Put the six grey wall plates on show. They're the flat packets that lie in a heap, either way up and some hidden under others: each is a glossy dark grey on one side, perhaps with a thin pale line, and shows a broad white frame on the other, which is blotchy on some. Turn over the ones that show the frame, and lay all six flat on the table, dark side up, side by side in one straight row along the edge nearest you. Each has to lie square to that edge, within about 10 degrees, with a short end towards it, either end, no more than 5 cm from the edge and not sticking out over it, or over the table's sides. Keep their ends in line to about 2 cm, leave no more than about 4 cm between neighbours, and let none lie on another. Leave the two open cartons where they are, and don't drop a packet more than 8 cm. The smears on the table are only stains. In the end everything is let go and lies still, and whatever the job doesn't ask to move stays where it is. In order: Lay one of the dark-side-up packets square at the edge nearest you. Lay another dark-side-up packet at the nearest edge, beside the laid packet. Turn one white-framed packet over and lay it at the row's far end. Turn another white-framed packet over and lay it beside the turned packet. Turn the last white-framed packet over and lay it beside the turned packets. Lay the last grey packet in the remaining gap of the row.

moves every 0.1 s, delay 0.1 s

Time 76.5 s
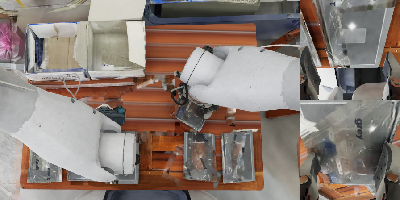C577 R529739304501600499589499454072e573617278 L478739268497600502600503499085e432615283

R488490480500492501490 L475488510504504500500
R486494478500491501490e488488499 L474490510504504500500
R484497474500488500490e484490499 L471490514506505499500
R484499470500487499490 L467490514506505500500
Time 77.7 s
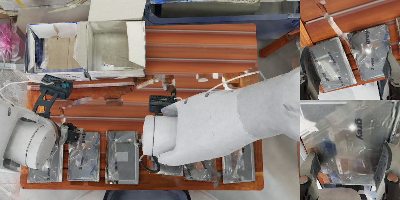C577 R510739272502600500600498497072e558614277 L445726288507596527597500474085e412591274

R495509493500498501490 L467490516506504499500
R498509496 L470491514505504500500
R500508499 L474492512505503501500
R500506501 L479494510504502500500
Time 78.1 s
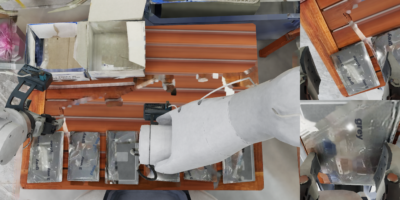C577 R508743269501600500600499500072e556617277 L435722294511594533594501467085e406586268

R500505501 L483495508503502500500
R500504500 L485496508503502501500
R500503500e504506501 L489497506
R499502501e504506501 L491497504501500500500
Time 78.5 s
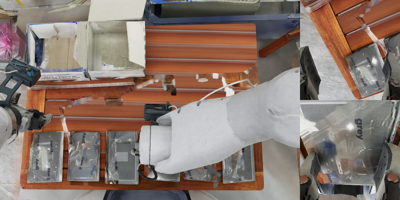C577 R508745269501600500600499500072e555619277 L429720297513592537593502464085e404585266

R499501501 L492497504501501500500e494499494
R499501501 L492498504502501500500
R500502501 L492498504
R500502501 L492498504501501500500
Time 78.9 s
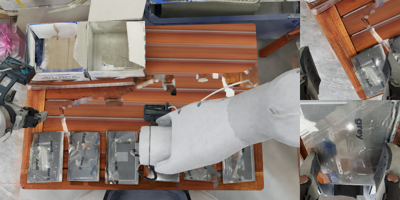C577 R508746269501600500600499500072e556621277 L427719298514591538593502462085e403584264

L494498504
L496498502
L498499501
hold
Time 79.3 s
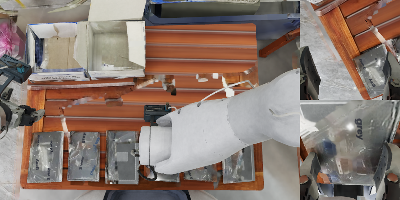C577 R508746269501600500600499500072e556621277 L425719299514591539592502461085e402584264

hold
hold
R500500501500500500515
R500500501500500500515
R500500500500500500512
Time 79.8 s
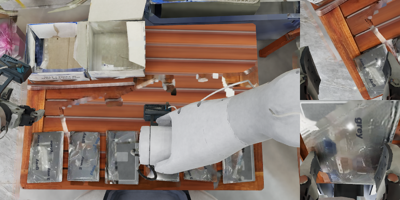C577 R508746269501600500600499500078e556621277 L425719299514591539592502461085e402584264

hold
hold
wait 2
R500495500
R500490500
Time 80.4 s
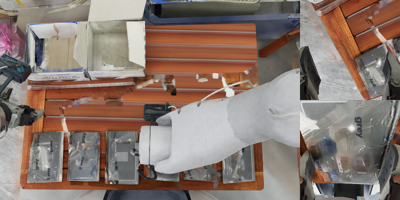C577 R508746269501600500600499500085e556620277 L425719300514591539592502461085e402584264

R503480502
R506473504501499500500
R515475511504497501500
R523480515506496501500
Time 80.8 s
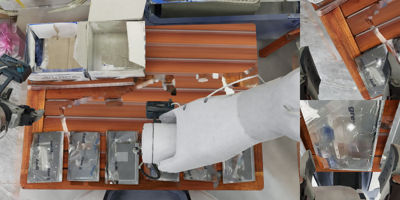C577 R510738271501600501600499501085e559614278 L425719300514591539592502462085e402584264

R522487512505497500500
R522489513505497501500
R527489516506496501500
R530490517506497500500
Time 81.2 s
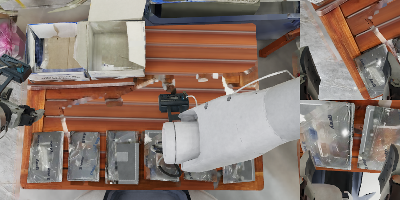C577 R520733276499600509600501506085e567606277 L425719300514591539592502461085e402584264

R529490516506496501500
R530489517507496501500
R530490516506497500500
R529490515506496501500e526488493
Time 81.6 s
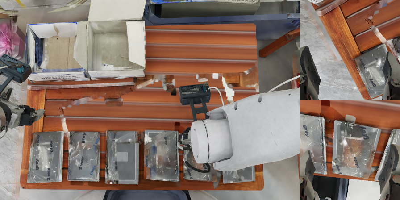C577 R532729282497598518599501513085e575599274 L425719300514591539592502461085e402584264

R531489516506496501500e529489492
R529490514505498501500
R529490515506497501500
R530489517507496501500
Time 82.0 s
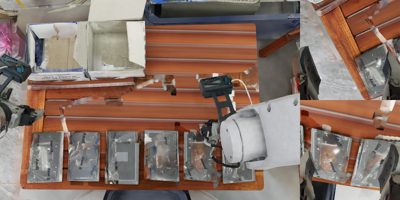C577 R543725288494596527598501519085e585594271 L425719300514591539592502461085e402584264

R530490516506497500500
R526491514505498500500
R522492512504498500500e518494491
R518494510504498500500e516496492
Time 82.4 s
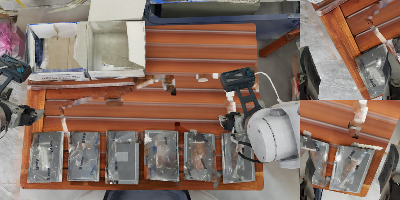C577 R554721294491594534597500524085e590590267 L425719300514591539592502461085e402584264

R514495507503499501500
R511496505502499501500
R509497505
R507497505502499500500
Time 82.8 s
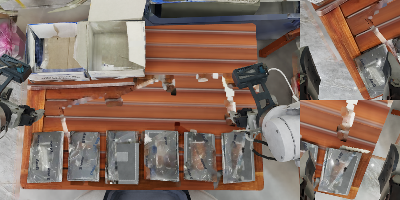C577 R560719297490592537597500526085e595588264 L425719300514591539592502461085e402584264

R506497505
R506497504
R506498504502499500500
R506498505
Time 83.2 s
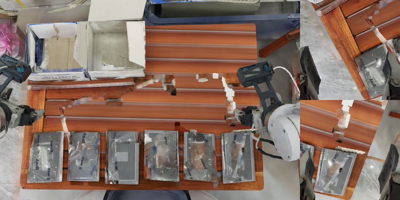C577 R562719298489591539596500528085e596587263 L425719300514591539592502461085e402584264

R504498503
R502498502
hold
hold
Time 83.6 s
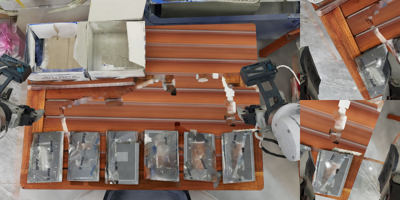C577 R563718299489591540596499528085e596587262 L425719300514591539592502461085e402584264

hold
hold
hold
hold
